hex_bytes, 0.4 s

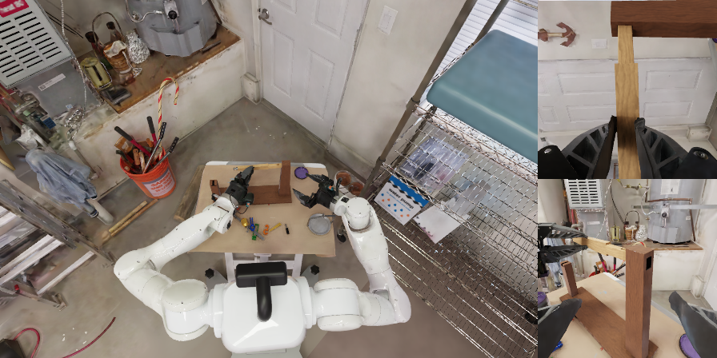R 149 1015 576, -70 30 65, 68 1 73, 85. L -56 1018 634, 46 5 88, -2 100 -5, 20. Camera 1283, 2 86 50, 100 -2 0

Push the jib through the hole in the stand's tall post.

8008008008008008000187FA8317F98907FA85AFFF
